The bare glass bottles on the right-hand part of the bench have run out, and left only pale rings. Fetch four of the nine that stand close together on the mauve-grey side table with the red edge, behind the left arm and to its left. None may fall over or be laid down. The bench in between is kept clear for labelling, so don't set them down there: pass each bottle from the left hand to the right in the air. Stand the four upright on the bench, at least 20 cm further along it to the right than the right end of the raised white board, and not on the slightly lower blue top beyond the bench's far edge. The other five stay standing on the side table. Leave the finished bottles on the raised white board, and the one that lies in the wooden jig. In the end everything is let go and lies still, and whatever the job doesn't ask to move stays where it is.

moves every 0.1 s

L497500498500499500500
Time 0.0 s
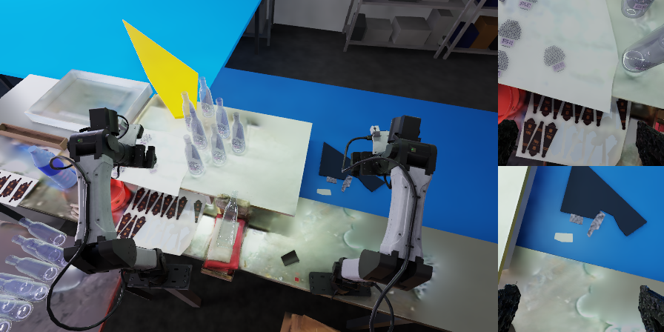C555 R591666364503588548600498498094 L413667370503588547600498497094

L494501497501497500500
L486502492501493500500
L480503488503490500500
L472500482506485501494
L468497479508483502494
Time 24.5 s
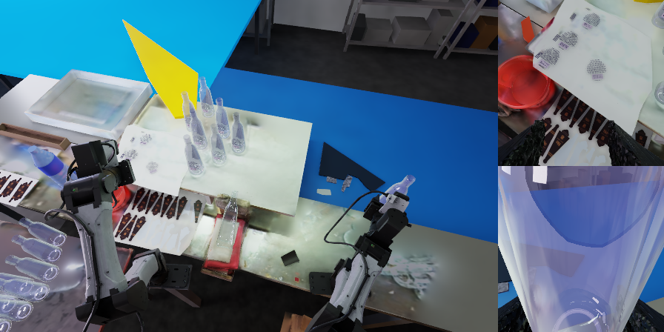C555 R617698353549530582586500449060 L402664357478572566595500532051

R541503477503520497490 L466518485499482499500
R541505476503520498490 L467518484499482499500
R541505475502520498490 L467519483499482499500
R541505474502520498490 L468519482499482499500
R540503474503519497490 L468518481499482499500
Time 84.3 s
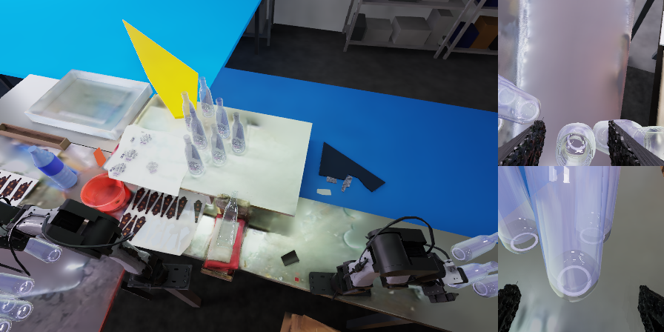C555 R664726296593537503503500400093 L307705316428570498497500600051

R493491503500498501500 L506519498499501496500
R493493503500498502500 L505517498499501496500
R494492503 L503510499
R496491503 L501503501
R499493503
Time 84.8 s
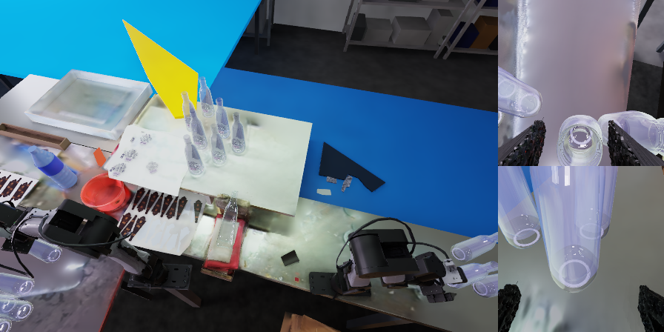C555 R661725296591541503503500400093 L309710315431572497497501600051

R500493503
R502491504500498497500
R502490504500498497500
R503488504500498496500
R503489503500498496500
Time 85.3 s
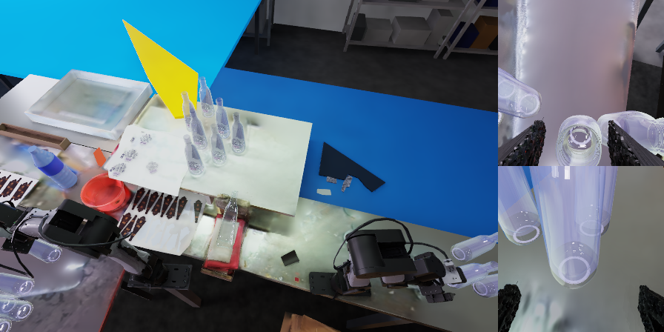C555 R660725296591542503503500400093 L309710316431572497497501600051

R503491503500498497500
R503494503
R502495502
R502496502
R502497502
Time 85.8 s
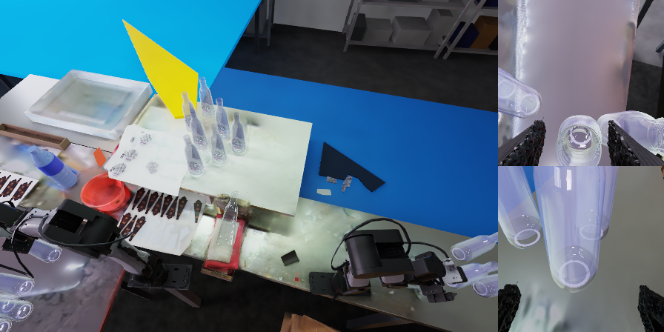C555 R661724296591540503504499400093 L309710316431572497497501600051

R502497502
R502498502
R502498502
R502498501
R502498501
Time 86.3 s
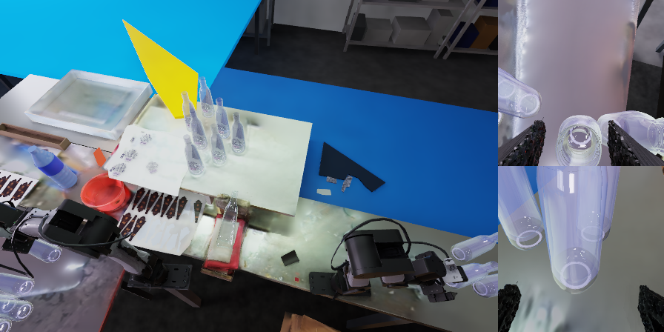C555 R661724296592540504505499400093 L309710316431572497497501600051

hold
hold
hold
hold
L500500499501500500460
L500500500501500500460
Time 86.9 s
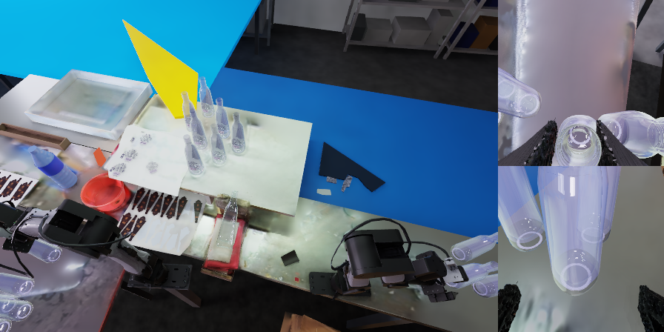C555 R661723296592540504505499400094 L309710316431572498498501600030

L500499500500500500467
L500499499500500500474
L500500499500500500474
L500499499500500500474
R498499502 L500496499
R497498504500499500500 L500492499
R493496509500497500500 L500482499
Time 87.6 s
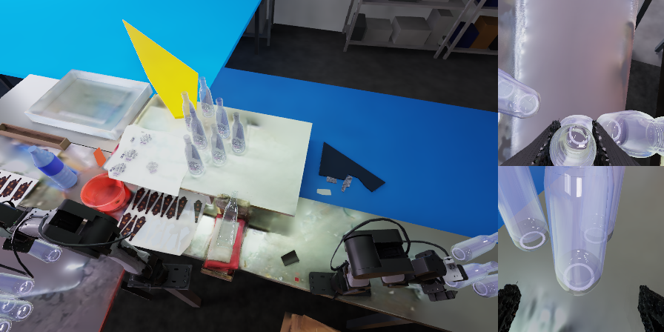C555 R661723297592539505506499400094 L309710316431572498498501600027

R490493511500496500500 L500472499
R485491517500493500500 L500458499
R480493521500491502500 L498445500
R476497525499489503500 L495433500501500505490
R474501526499488505500 L493426500501500507490
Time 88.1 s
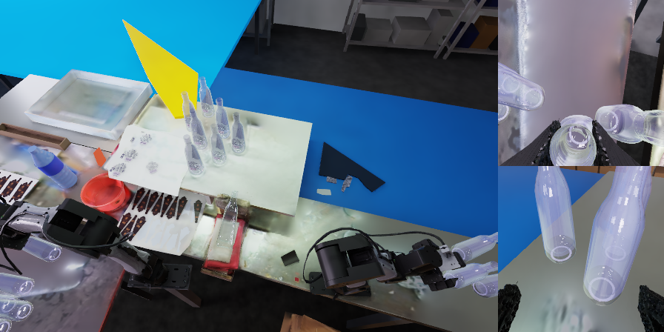C555 R657713306593532516517500402094 L310702316436577498499502600027

R472504526498488506500 L495425500501500507490
R472505525498488507500 L498426499501500507490
R472504525497487507500 L500428498501501506490
R474503524497487506500 L501431498501501505490
R475499524497487505500 L501433498500501505490
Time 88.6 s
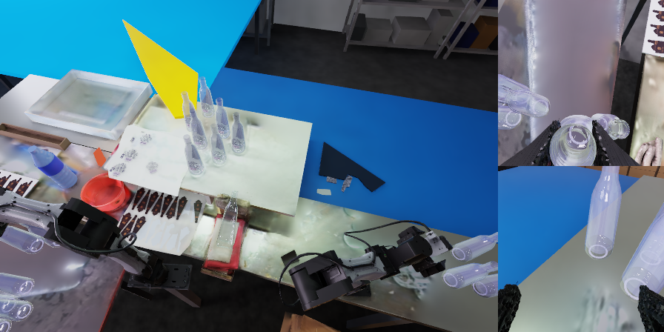C555 R648710318588533533535500406094 L308680317433574500500500600027

R476497525498487504500 L500437498500501504490
R475495525498486504500 L500444497
R475495525498486503500 L501448497
R475493524498486503500 L505449498499501501490
R475493524498486502500 L508448499499502501490
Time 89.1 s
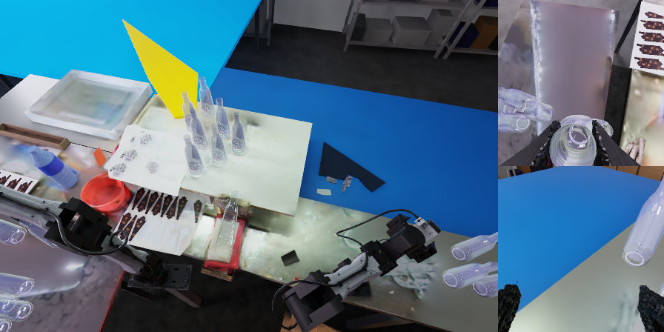C555 R640705330580534549552500415094 L307661317432573501501500600027

R475492523498486502500 L521458505499504501490
R475492524498485502500 L532470511499506501490
R474491523498485501500 L542484516499508500490
R474490523498485501500 L549483520499510502490
R473490523499485501500 L551475521500510506490
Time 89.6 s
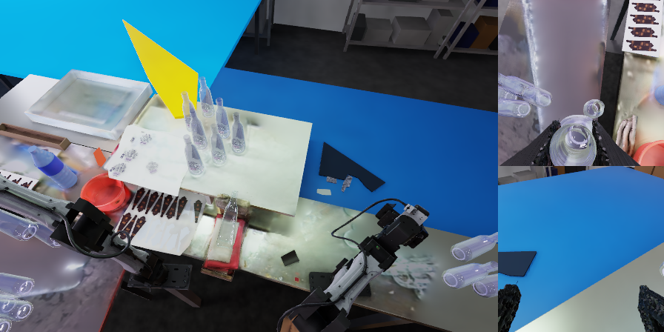C555 R631700340569534563567500426094 L316659320437578503506501600027

R474489522499485501500 L549471520501510509490
R473490522499485500500 L545472519502510509490
R473490522499485500500 L542476518502510508490
R471490521499485500500 L540479519502511508490
R472489520499486500500 L541481520502512507490
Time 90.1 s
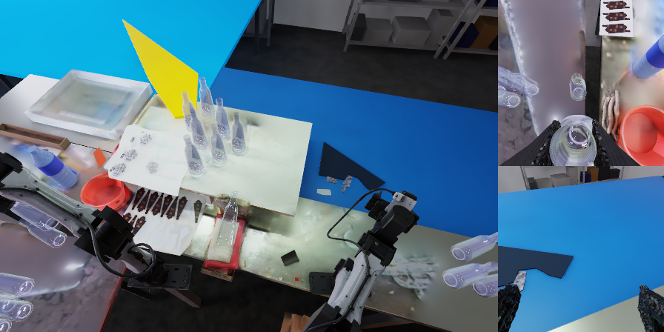C555 R619693351553532578583500444094 L336656329437577513521501598027

R471490519499486500500 L542481520502513507490
R471492519499486501500 L542480519502513507490
R471494517498486501500 L543481518502513506490
R470494517498486501500 L543483518502514506490
R468494515499485500500 L543485517502514505490
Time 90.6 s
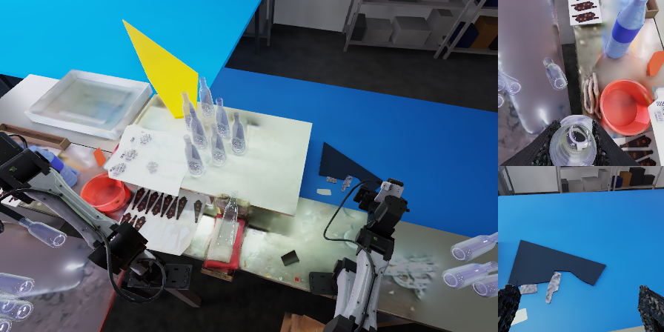C555 R607688359536531588592500462094 L352654337440576525539500592027

R467494513499485500500 L543486516502515505490
R466495509499485500500 L543486516502516505490
R465495507499485500500 L542486516503516505490
R463496504499485500500 L542487516503517505490
R463497502499485500500 L542487516503518504490
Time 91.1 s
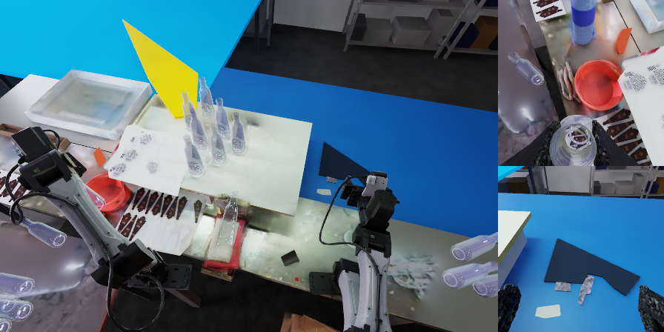C555 R593686364517531594598500483094 L369654345446575539559500581027

R463497499499485500500 L542488516503519504490
R464497497499485500500 L542488516503519504490
R463496494500484500500 L542489515503520504490
R463496493500484499500 L542488514503520503490
R462497492500484499500 L541488514504520503490
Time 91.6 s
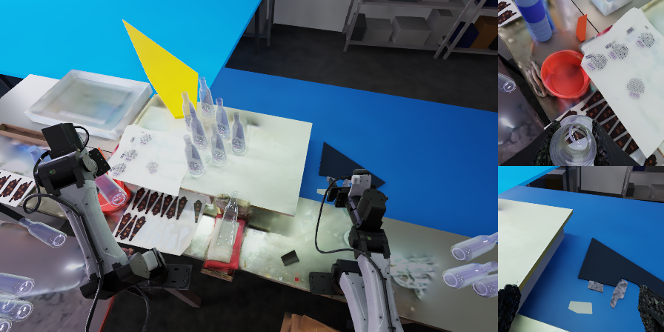C555 R578685364496531595600500504094 L387653353459575551579500562027

R462497492500484500500 L541488514504521503490
R464497491500484500500 L541488514505522503490
R465497490501484500500 L542488514505522503490
R464496489501484500500 L542489514505522503490
R463496488501484500500 L542488514505522502490
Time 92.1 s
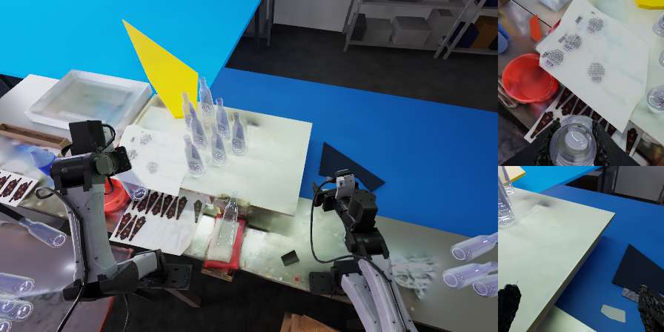C555 R562684362474531592596500527094 L405654359477576561594500535027

R464497488501484500500 L541488512505521502490
R466497488501485500500 L541487511506521502490
R466497488501485500500 L543487509506522502490
R465495488502484500500 L543487507506522501490
R465494489502485501500 L544487504506522501490
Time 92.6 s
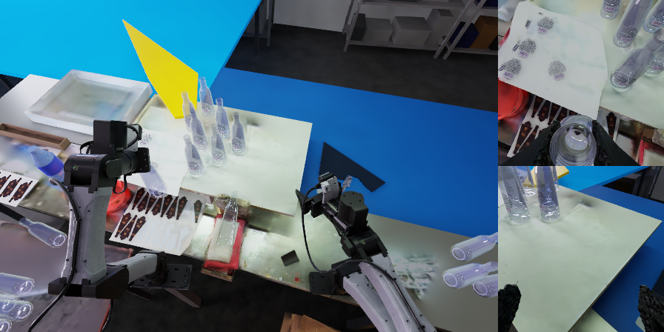C555 R547684357454531583588501548094 L422654361495576565600501506027

R465494490503485501500 L544487502506522500490
R464492491503485501500 L545487501506522500490
R464490491504486502500 L545487501506521499490
R464489491504486502500 L545487500506521499490
R464488490505486503500 L545487501506521499490
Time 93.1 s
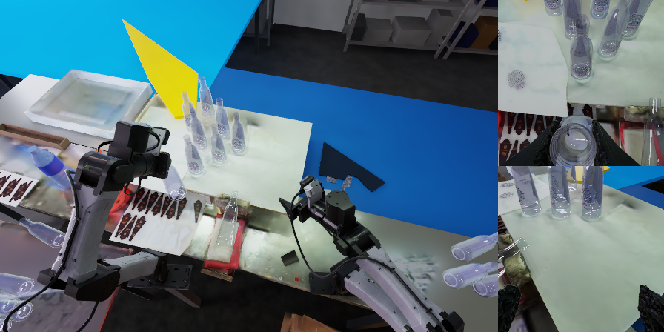C555 R532685352438532571576501566094 L440654359515577563597500477027

R465487491505487503500 L545486501507520498490
R465487490505487504500 L546484501507520498490
R464486490505487504500 L547482501508520497490
R464486490505488505500 L548480502509520496490
R464485489505488505500 L549477502510519494490
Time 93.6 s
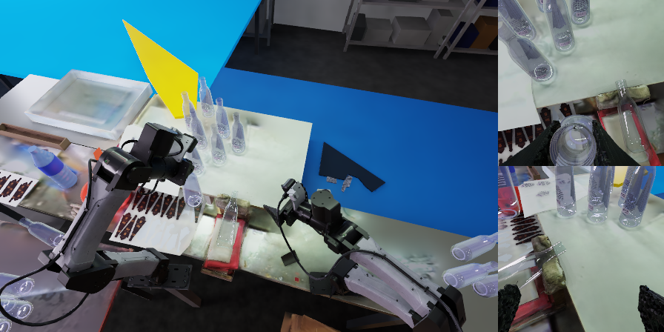C555 R517686348426532559562501578094 L457657356529580553588501452027

R464485489505489505500 L550474502511519493490
R464485489504489505500 L551472501510518493490
R464484490504490506500 L551471500510518492490
R468485491504491506500 L551471498510517492490
R471486492504492506500 L551473496510517491490
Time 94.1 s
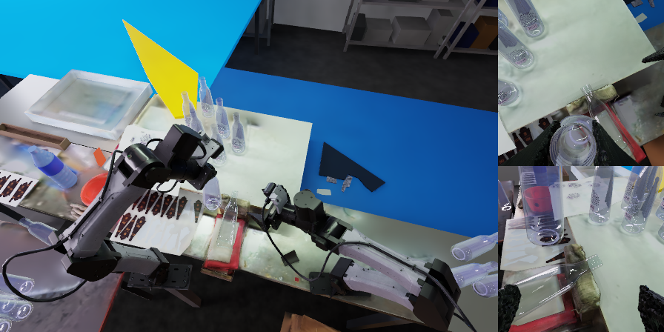C555 R504686343417532547549501587094 L475658352541580545574500433027

R478486494503494505500 L551473494509516491490
R483486496503496505500 L551472493509516491490
R490487499503498505500 L548471492509515491490
R494490500502499504500 L544471492508514490490
R496491501502500503500 L536472493508511490490
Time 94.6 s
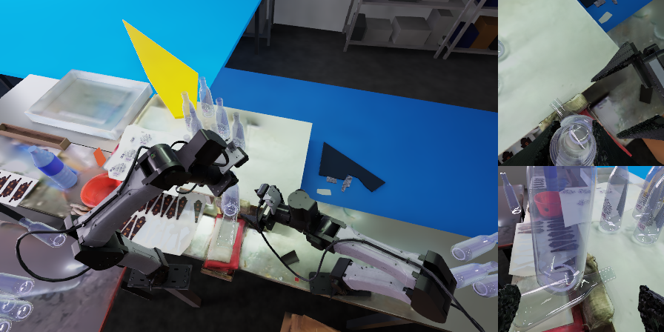C555 R499684341415529543545500589094 L490658346549580536560500420027

R497492501502500503500 L531472495507509490490
R497492501501500503500 L528472496507508490490
R497493502501500503500 L526472497507507490490
R498494502 L524473498507506490490
R498496501 L522473498507506490490
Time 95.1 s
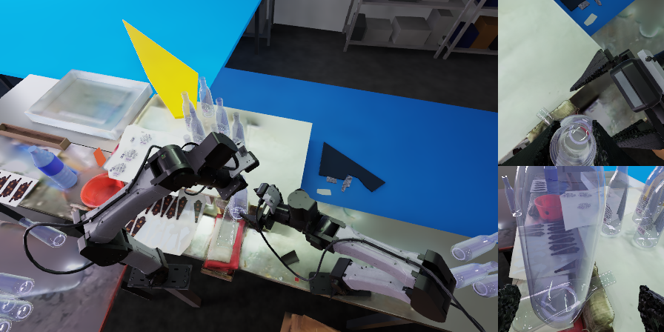C555 R498683341414527543545500589094 L497658343551579532553500415027

R499497500 L519473499507505490490
L519472500507504490490
L519472499507504490490
L520472499507505490490
L517473501507504490490
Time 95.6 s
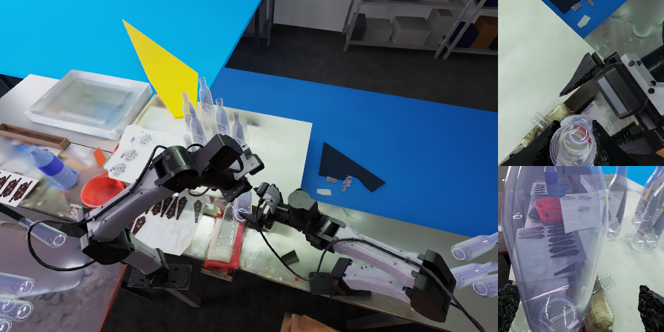C555 R498682342414526544545500589094 L500658341553579531550500414027

L515473502506503490490
L513473503506502490490
L513472503506502490490
L512473502506502490490
L512473502506502490490
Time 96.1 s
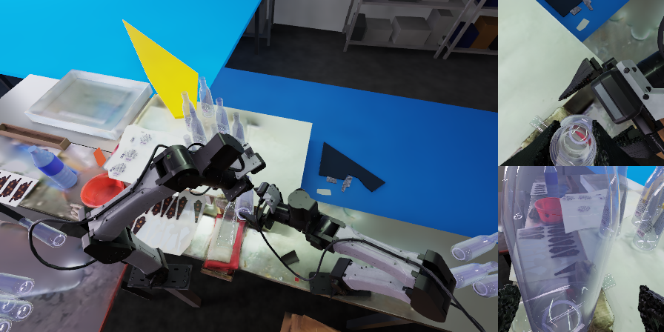C555 R498682342414526544545500589094 L501656342555578531550500413027

L510477501506502491490
L507484501504502494490
L504490501503501496490
L501494500
L500497500
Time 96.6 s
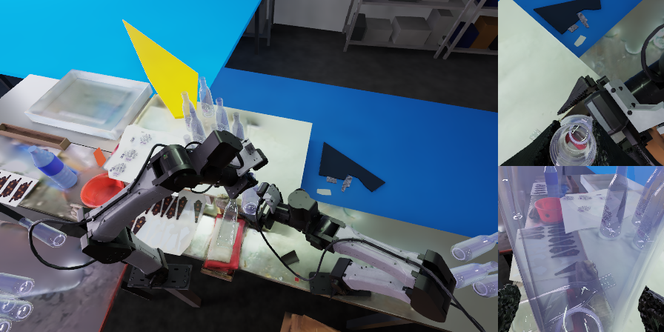C555 R498682341414526544545500589094 L504652342560573533548500412027

L498498500
L498499499
L498500499
L498499499
L498500499
L498500500
L498500500
L498500500
hold
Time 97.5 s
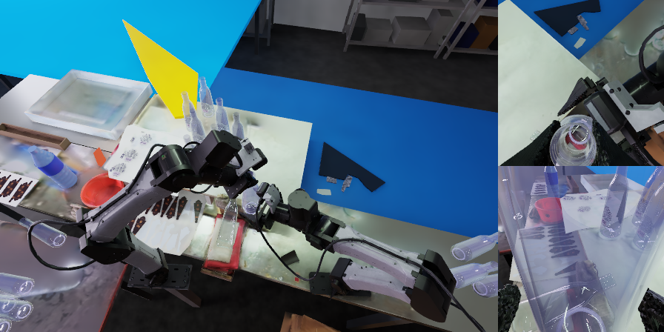C555 R498682341414526544545500589094 L504651342561572533548500412027

L499502500
L499502500
L499503500
L499503500
L500502501
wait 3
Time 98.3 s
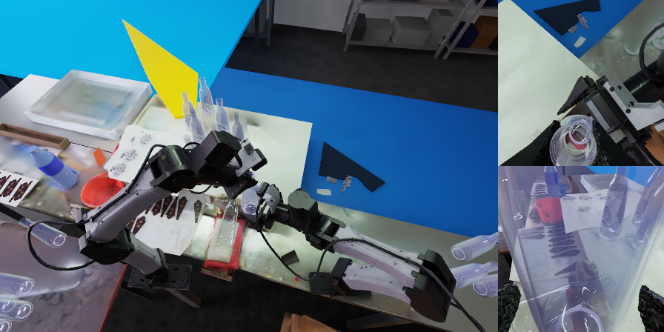C555 R498682341414526544545500589094 L503651342560572533548500412027

R500501500500500500460
R500500500500500500460
R500501500500500500460
R500500500500500500460
R500500500500500500460
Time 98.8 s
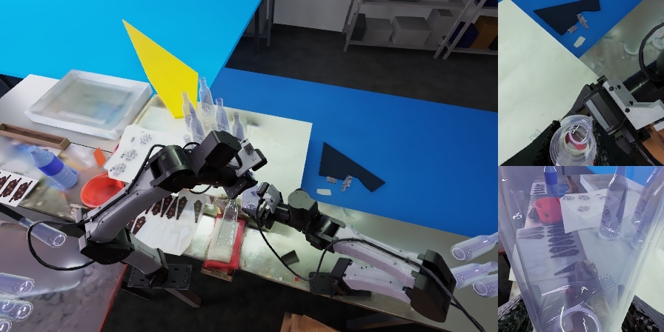C555 R498682342414526544545500589062 L503651342561572533548500412027

R500500500500500500460
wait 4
L501500500500500500517
L501500500500500500517
L501500500500500500515
R500493500 L497506498498500503500
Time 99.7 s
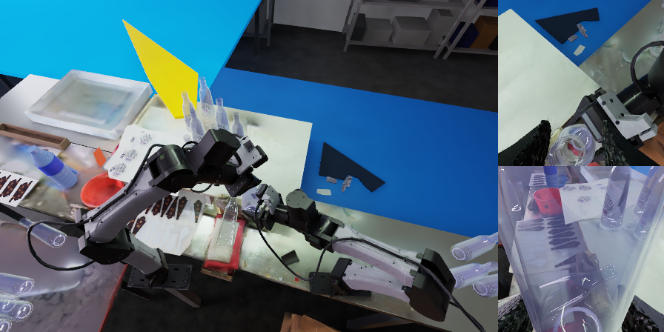C555 R498686341415531543545501589062 L505648343564569535548500412043

R499488501503500504490 L495510497497500505500
R499487501503500504490 L495511497497500505500
R502487502503501504490 L492511496497500505500
R506488504503502504490 L490511494497500505500
R515488508503505504490 L484510491497500504500
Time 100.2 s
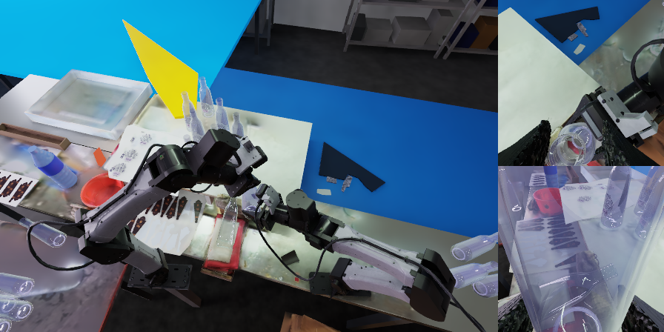C555 R499685341415531543545501589062 L504649342563570534548500412043

R524489511503507504490 L478509487498500504500
R535493515503511503490 L468508482498500504500
R541500517501513501490 L462506478498500503500
R544507517499514499490 L459507476498500504500
R545510518498515497490 L459509475497500504500
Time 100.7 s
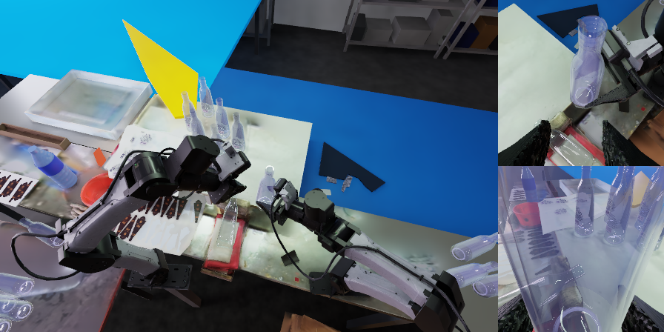C555 R510680346419523555556500583062 L495647337564568535548500412043

R545512517498516497490 L462511477497500505526
R545513516497516497490 L465514480496500506526
R546514516497516497490 L473515484496500506539
R546514517497517497490 L479516488496500506526
R545514516497517497490 L487516491496500506513
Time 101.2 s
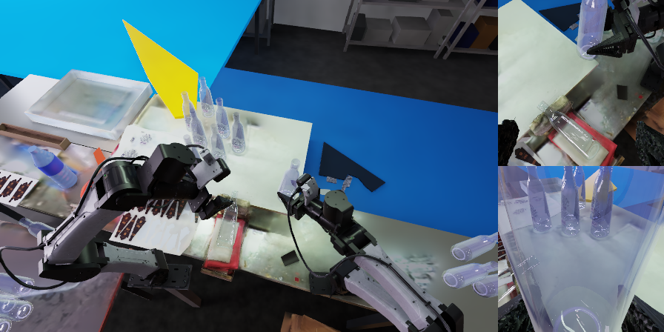C555 R530680354435523573575500567062 L484646331564568535548500412093

R544514514497517497490 L491515494497500506500
R544514513497518497490 L493514495497500505500
R544514513497518498490 L494513496497500505500
R545514514497519498490 L494513496497500504500
R547514515497520498490 L494513496497500504500
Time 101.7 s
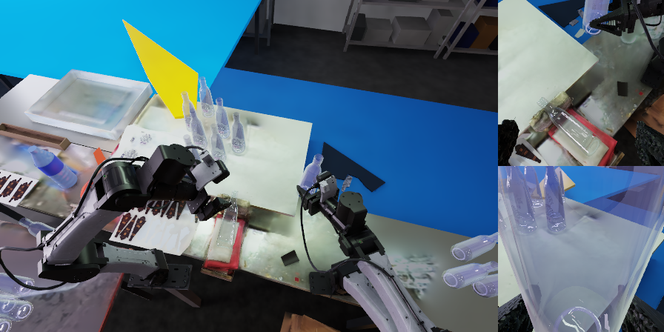C555 R547681359454524586588500547062 L483647331563570534548500412093

R547514514497520498490 L495511497497500504500
R547514513497520498490 L496505498
R547513512498520499490 L498502499
R547513511498521499490
R547513510498521499490
